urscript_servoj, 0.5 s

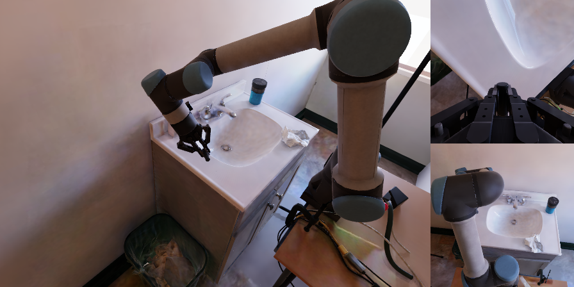R joints -158 -65 95 -86 -98 56, 393 264 81, -47 -33 -82, -40 -75 53, 10. Camera 28 716 626, 44 -61 -65, -74 -66 12
servoj([-2.7660, -1.1408, 1.6627, -1.4966, -1.7022, 0.9833])
rq_move(224)

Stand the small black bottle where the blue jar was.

servoj([-2.5878, -0.8172, 1.3941, -1.0157, -2.1858, 0.3132])
rq_move(255)
